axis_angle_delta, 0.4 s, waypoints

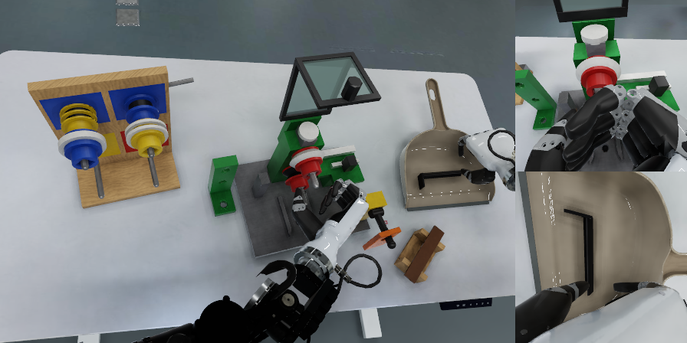R 475 -429 67, 25 6 -97, 96 10 25, 28, tips -33 99 196, -38 152 215, -44 110 161, -64 116 153, -85 122 146. L 374 -40 150, 79 13 -60, 12 -99 -5, 60, tips 39 96 193, 41 186 204, 46 120 151, 68 124 144, 89 128 137. Camera 146 195 762, 39 -19 -90, -7 -98 18

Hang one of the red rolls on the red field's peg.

right rotation: -0.28 0.26 0.92 0.1; gripper: 3.2; thumb: 0.0 0.1 0.0; index: 0.0 -0.1 0.0
left position: 0.9 0.1 0.4; rotation: 0.35 -0.93 -0.15 0.7; gripper: 5.8; thumb: 0.0 0.1 0.0
